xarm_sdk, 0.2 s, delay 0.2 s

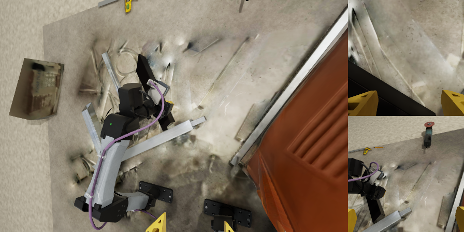R 267 -126 468, 89 12 -44, 4 -98 -18, 93. L 485 96 135, 37 -17 -91, -48 -88 -3, 55. Camera 457 -170 696, -6 36 -93, 5 -93 -36
right.set_servo_cartesian([267.4, -125.9, 468.2, -158.1, -61.4, -17.1])
right.set_gripper_position(850)
left.set_servo_cartesian([484.9, 96.0, 134.7, -178.0, -24.1, -29.4])
left.set_gripper_position(504)

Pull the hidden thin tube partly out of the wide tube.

right.set_servo_cartesian([267.4, -125.9, 468.2, -158.0, -61.3, -17.2])
left.set_servo_cartesian([418.1, -13.9, 100.1, -180.2, -8.9, -54.7])
left.set_gripper_position(515)
